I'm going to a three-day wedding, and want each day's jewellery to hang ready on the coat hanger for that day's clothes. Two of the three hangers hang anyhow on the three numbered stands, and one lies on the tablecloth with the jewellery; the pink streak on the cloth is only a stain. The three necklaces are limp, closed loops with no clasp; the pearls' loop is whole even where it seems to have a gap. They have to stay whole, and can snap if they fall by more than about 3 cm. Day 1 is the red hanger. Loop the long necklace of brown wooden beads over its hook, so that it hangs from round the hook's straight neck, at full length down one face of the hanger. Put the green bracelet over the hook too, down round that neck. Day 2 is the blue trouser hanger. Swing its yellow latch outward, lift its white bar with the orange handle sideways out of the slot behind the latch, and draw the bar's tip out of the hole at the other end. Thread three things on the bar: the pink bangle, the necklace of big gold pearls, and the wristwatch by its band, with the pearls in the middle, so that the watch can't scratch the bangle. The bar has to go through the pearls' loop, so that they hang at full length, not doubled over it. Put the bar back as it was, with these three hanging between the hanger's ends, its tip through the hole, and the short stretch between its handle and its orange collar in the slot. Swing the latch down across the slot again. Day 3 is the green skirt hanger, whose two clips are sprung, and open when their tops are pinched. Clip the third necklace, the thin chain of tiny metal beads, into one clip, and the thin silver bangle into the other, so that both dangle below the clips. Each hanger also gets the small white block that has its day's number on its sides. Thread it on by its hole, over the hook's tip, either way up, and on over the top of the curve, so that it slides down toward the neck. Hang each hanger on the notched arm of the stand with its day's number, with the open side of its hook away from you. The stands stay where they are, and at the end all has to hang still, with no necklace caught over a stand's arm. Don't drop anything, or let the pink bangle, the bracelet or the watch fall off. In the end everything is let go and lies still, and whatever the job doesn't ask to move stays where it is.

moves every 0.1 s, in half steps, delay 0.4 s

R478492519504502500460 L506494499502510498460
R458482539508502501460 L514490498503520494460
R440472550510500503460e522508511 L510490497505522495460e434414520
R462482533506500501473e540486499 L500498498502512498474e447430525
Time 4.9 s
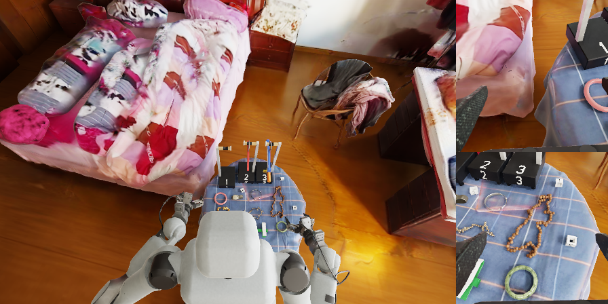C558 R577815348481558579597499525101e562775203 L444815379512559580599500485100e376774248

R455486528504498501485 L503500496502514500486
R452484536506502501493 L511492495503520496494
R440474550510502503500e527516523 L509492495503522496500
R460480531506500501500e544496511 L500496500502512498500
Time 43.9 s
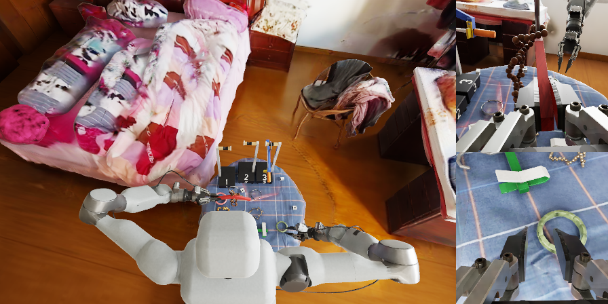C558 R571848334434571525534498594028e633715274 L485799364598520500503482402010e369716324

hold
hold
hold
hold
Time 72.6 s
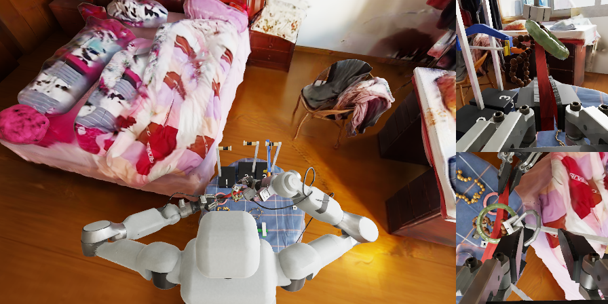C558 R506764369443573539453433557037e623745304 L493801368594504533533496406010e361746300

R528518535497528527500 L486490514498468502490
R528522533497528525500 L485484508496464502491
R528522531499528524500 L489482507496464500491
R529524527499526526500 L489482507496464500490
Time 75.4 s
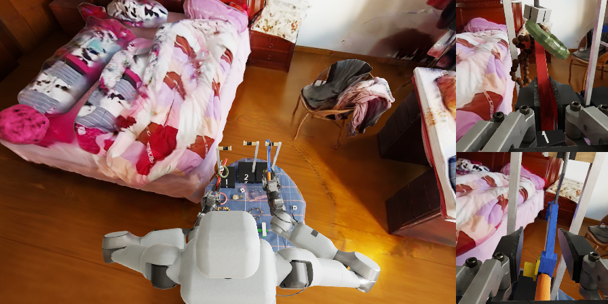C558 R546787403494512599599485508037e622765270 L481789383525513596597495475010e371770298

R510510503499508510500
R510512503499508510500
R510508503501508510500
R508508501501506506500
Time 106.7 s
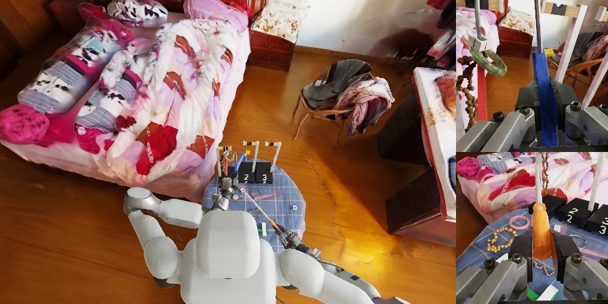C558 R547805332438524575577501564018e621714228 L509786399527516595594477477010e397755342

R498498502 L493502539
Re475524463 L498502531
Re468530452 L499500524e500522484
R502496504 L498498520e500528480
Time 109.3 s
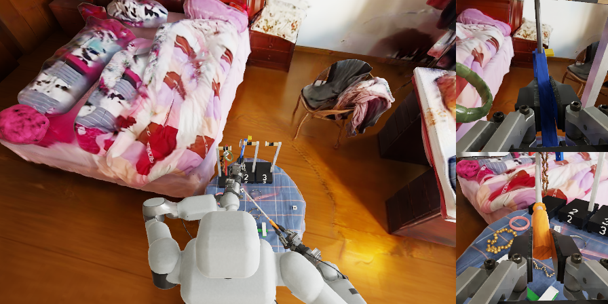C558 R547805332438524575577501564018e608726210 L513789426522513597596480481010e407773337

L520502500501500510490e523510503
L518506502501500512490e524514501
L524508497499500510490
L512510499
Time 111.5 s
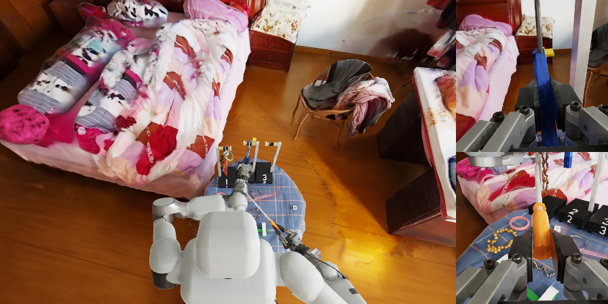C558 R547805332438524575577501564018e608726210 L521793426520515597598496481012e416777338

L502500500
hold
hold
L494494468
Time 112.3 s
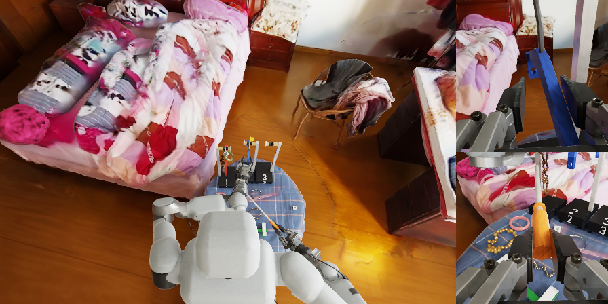C558 R547805332438524575577501564018e608726210 L521793424519515597598496482033e415778337

L473498441494500501500
L467496429494500501500
L482496452e481526458
L475508459490500501500e478530448
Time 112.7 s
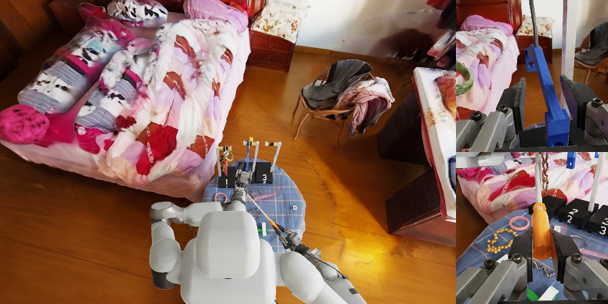C558 R547805332438524575577501564018e608726210 L518792411519517597598497481033e411782331

L452518457482498500500
L444516451482498500500
L464508466490500501500e472516453
L466512468488500501494e475520445
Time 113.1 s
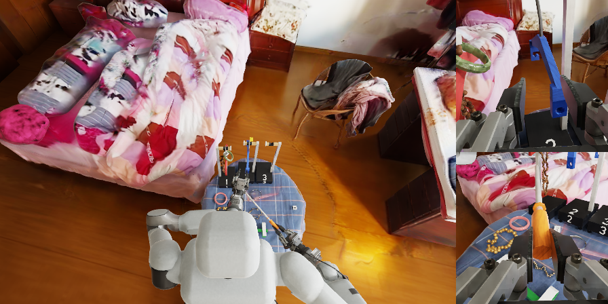C558 R547805332438524575577501564018e608726210 L512793401519523596598497482033e406786324

L449524464482498500494
L441524459480498502495
L460512473488500501500e474506455
L464516472486500502500e478510448
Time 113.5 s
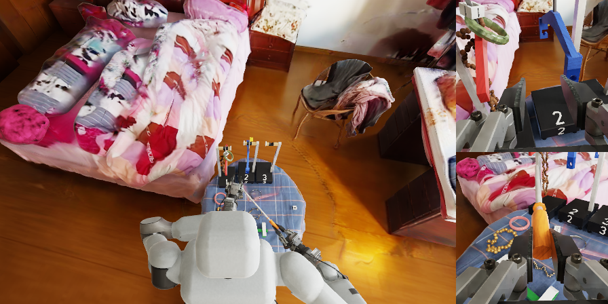C558 R547805332438524575577501564018e608726210 L503797393518533593598496483031e399788315

L453532465480500502500
L445534462478500505500
L463520474486500504500
L469526478486500502500e476492473
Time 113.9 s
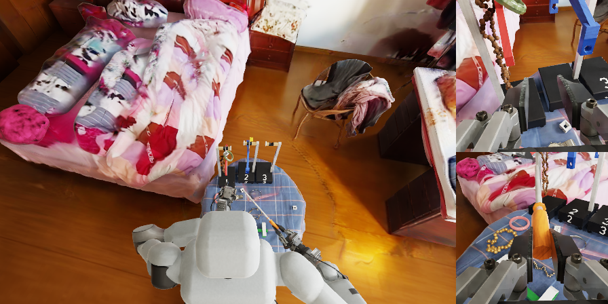C558 R547805332438524575577501564018e608726210 L495803386517545588598496483028e393788307

L465544474478502505500e470486471
L454552471475502507500
L470526486486502504500
L481536492488504503500
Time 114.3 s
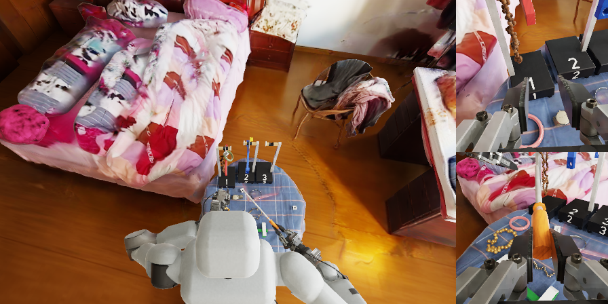C558 R547805332438524575577501564018e608726210 L488808381516555582598496483028e387786301

L487558490480506504500
L479572491477506507500
L484540500489504505500e484474520
L496540513491504505500e492478533
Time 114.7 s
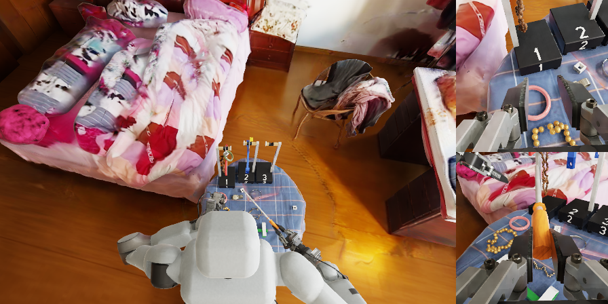C558 R547805332438524575577501564018e608726210 L483817376517566573598497481028e383783298

L510556515487508506500
L510566519487508506500
L508546513491506505500
L510536513493506505500e505484540
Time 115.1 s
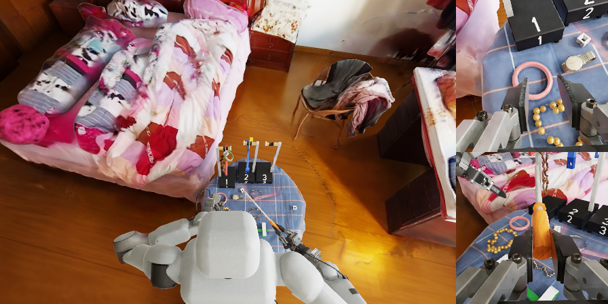C558 R547805332438524575577501564018e608726210 L481830375517576562597497477028e381781300

L516530514494506503500e504478548
L512528519496506502500
L512524515
L509518511498502502500
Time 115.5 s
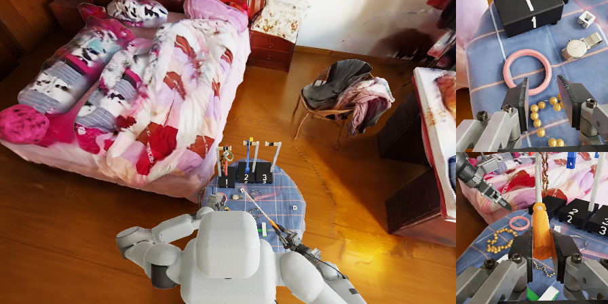C558 R547805332438524575577501564018e608726210 L483840377517581555596498472028e383780306

L507514509498502502500e502480534
L507510509498504500500e498472536
L501510512
L499512510498502502500
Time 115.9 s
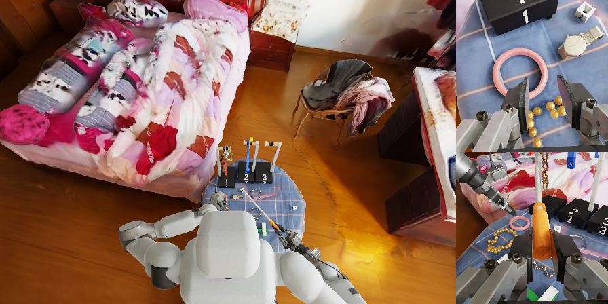C558 R547805332438524575577501564018e608726210 L485845379518583553595499470028e384777311

L503512508
L507504507e503482526
L502502504e499480524
L499498504
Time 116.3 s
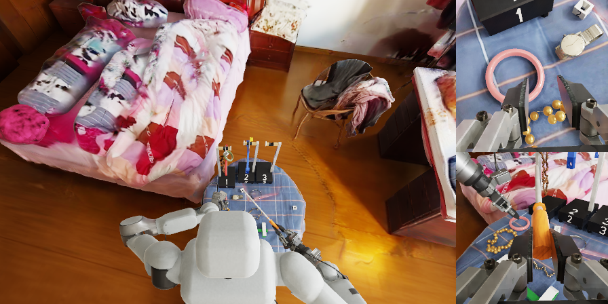C558 R547805332438524575577501564018e608726210 L486848380518584551595499468028e385775316

L496498502
L498498502
L499498504
L499498504
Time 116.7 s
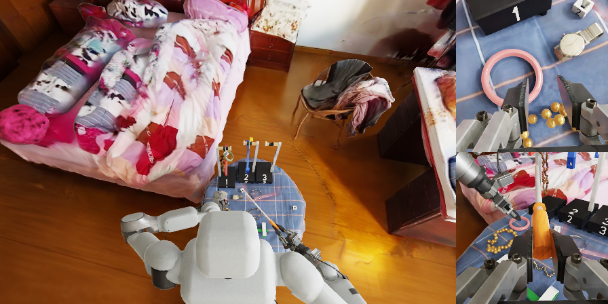C558 R547805332438524575577501564018e608726210 L487848380518584551595499468028e385774318

L498496502
L498496502
L498496502
L498498502
L498498502
L498496502
L498496502
L501514512
L504532520
L502526516
L501524510e506494515
L503524512e506492517
L504526514
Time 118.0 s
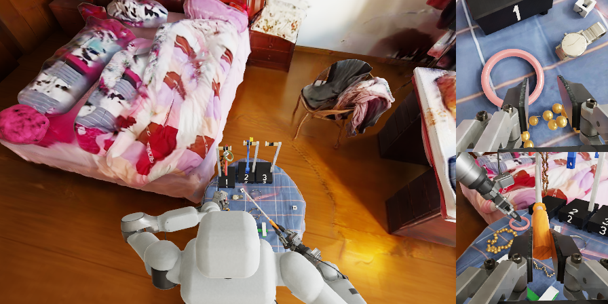C558 R547805332438524575577501564018e608726210 L488851382519584551595499468028e386773319

L501514510
L501512506
L502512504
L502516502
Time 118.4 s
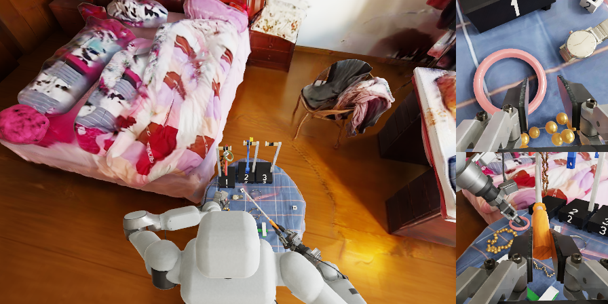C558 R547805332438524575577501564018e608726210 L488856384518584551595499468028e387774321

L502514500
L500514500e503494508
L502514500e503494510
L500508504
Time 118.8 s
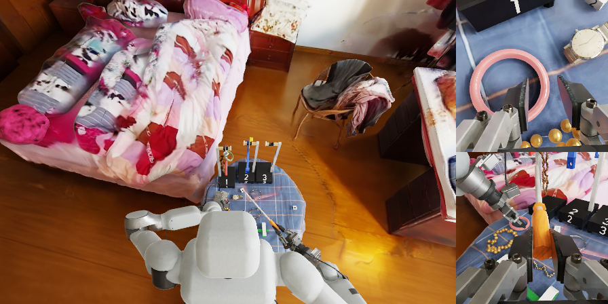C558 R547805332438524575577501564018e608726210 L488859384518584551595499468028e388774321

L502502504500502500472
L500498504500502500472
L500496504500500500483
L500496504502500500490
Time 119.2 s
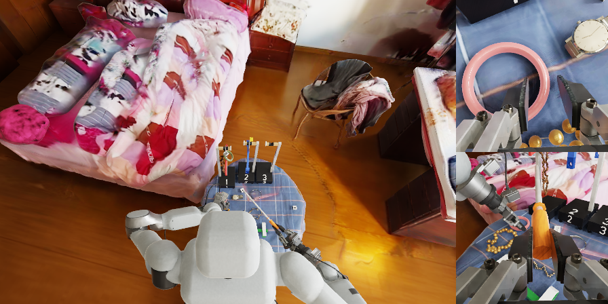C558 R547805332438524575577501564018e608726210 L488862384518584551595499468028e389774322

L500496504502500500490
L500496502502500500490
L500498502
hold
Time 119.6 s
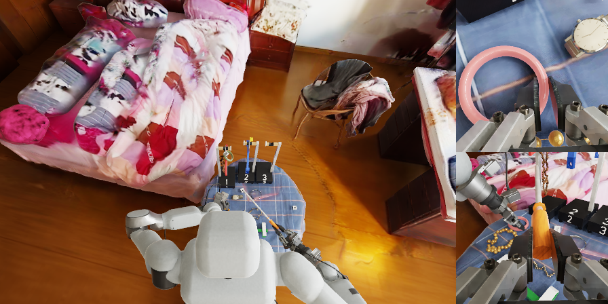C558 R547805332438524575577501564018e608726210 L488862384518584550595499468010e389774322

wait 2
L497454492
L494410481
L489390489500508486490
L486398498501514474490
L465430510503512471490
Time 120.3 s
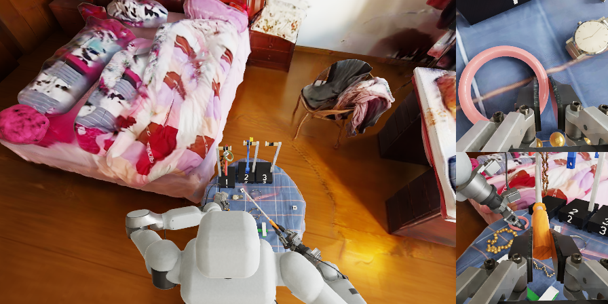C558 R547805332438524575577501564018e608726210 L488860383517585550595499468010e386772321

L471448512502514468490
L469462514500516468490
L468462518500516470490
L472462518500514470490
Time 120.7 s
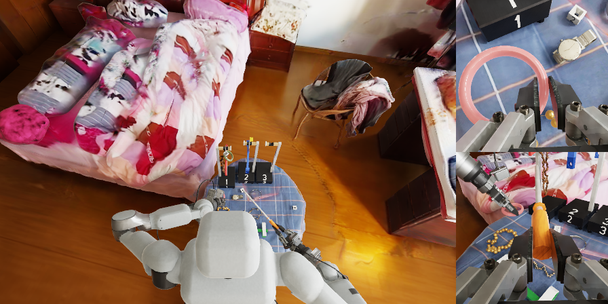C558 R547805332438524575577501564018e608726210 L486842381534581548591485461010e375762316

L476460517500514470490
L482462514500514470490
L484462516500514470490
L491460511498516470490
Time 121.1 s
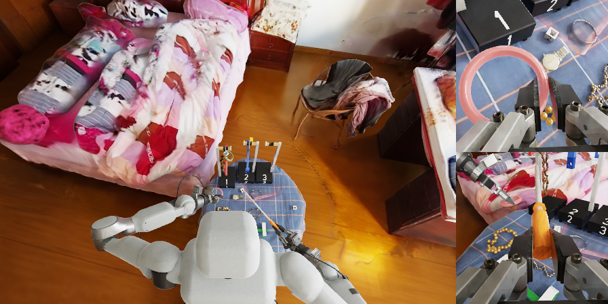C558 R547805332438524575577501564018e608726210 L482833382562568540576461449010e365751305

L495460511498516470490
L503458510500516468490
L513458508500516468490
L523458503498516470490
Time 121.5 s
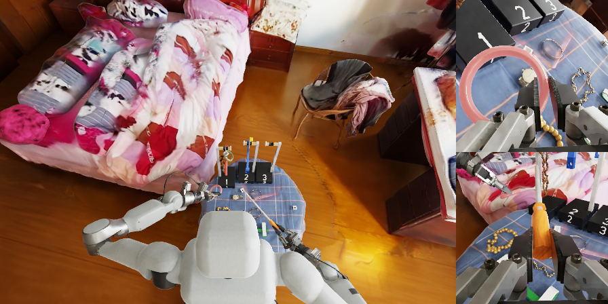C558 R547805332438524575577501564018e608726210 L482824382580552530558444441010e362748303

L530456500498516470490
L542450495498518468490
L548450494498520468490
L559448491498520470490e538550534
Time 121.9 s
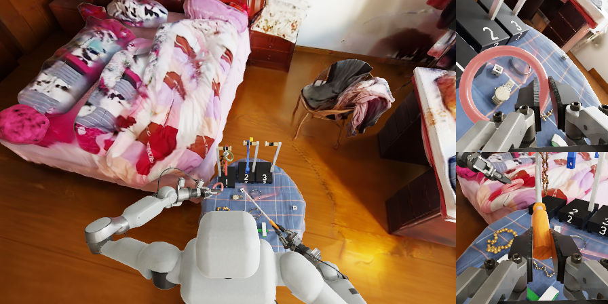C558 R547805332438524575577501564018e608726210 L485816382592534520539434436010e364751305

L567444490498520470490e545552535
L580440482498520468490
L586442481498520470490
L553464489500512482490
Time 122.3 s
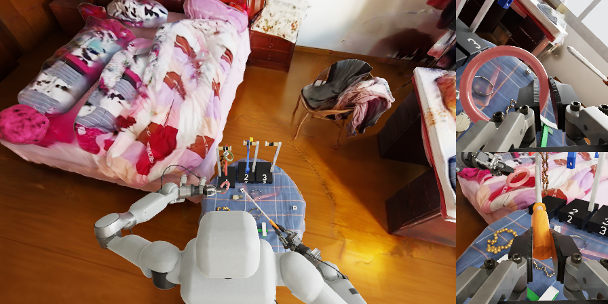C558 R547805332438524575577501564018e608726210 L495806379599513505513427433010e371758312

L516486502499504494490
L495498509
L499496504
L500494502
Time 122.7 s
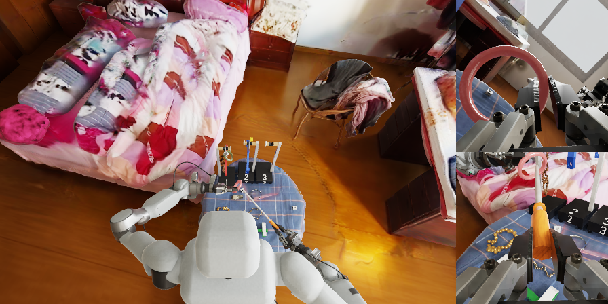C558 R547805332438524575577501564018e608726210 L510796374599494492490426434010e379765318

L500494502
L500496502
L500496500
L500496500
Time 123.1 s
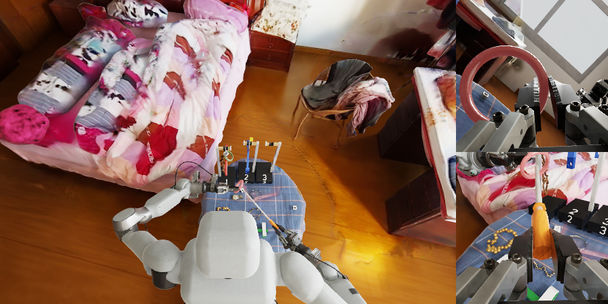C558 R547805332438524575577501564018e608726210 L509796375600494492490425434010e380767319

L500496502
L500496502
L500496502
L500496500
L520494481
L538492463
L546494444
L543498442
L541502441
L541504441
L541504441
L541504441
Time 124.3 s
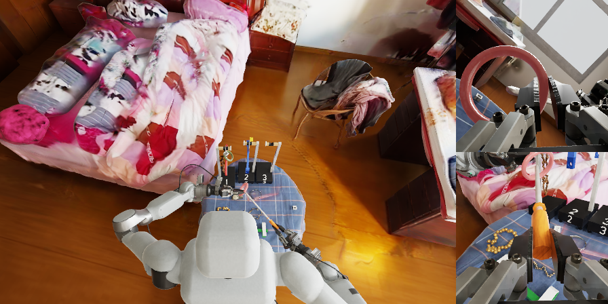C558 R547805332438524575577501564018e608726210 L517795368600494493491426434010e380768318

L527500460e506520485
L524500465e506520485
L525500471
L526500465
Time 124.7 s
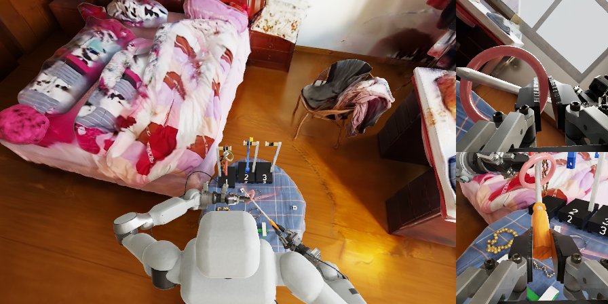C558 R547805332438524575577501564018e608726210 L525796358600494493491426434010e380770315

L519500473
L512508480
L508514485
L506518485
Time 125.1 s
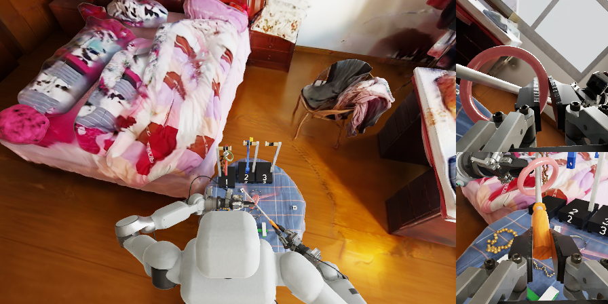C558 R547805332438524575577501564018e608726210 L530796351600494492490425434010e381773313

L505516489
L505514489
L505514489
L505514489
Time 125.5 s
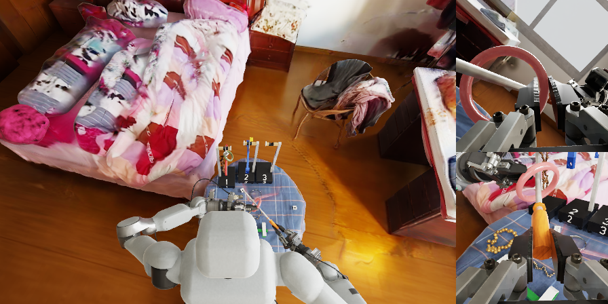C558 R547805332438524575577501564018e608726210 L532798349600494492490425434010e382775313

L503510492
L501504496
hold
hold
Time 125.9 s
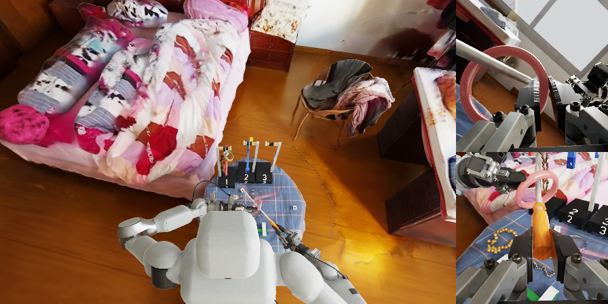C558 R547805332438524575577501564018e608726210 L532800347600494492490425434010e383775312

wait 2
L500502498500500500516
L500502498500500500516
L500502498500500500514
L500500498500500500505
hold
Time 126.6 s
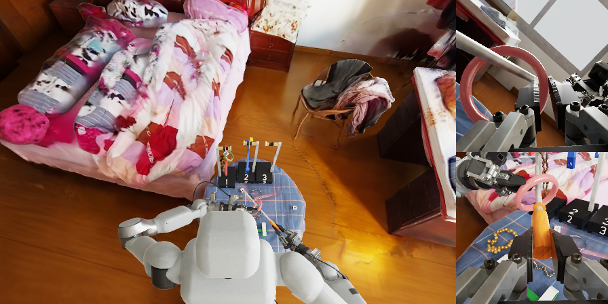C558 R547805332438524575577501564018e608726210 L532801347600494492490425434011e383776312

hold
hold
L470504504
L440508505
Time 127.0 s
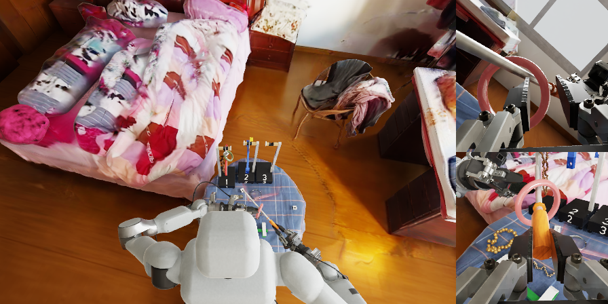C558 R547805332438524575577501564018e608726210 L532801347599494492490425434025e383776312

L423514513500496504500
L449508512
L453516508497494510500
L444526507492490517500
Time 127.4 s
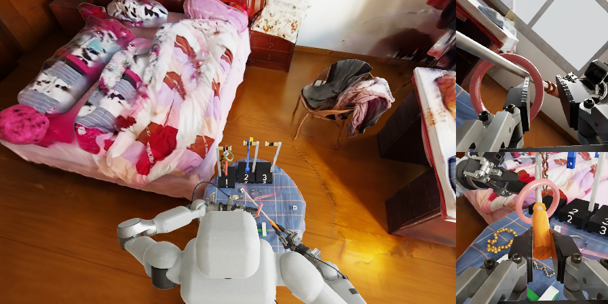C558 R547805332438524575577501564018e608726210 L527801346599493491489426434025e380774311

L441532509492490519500
L448536504491488523500
L448544506490484530500e463462458
L464528500494490519500e476476469
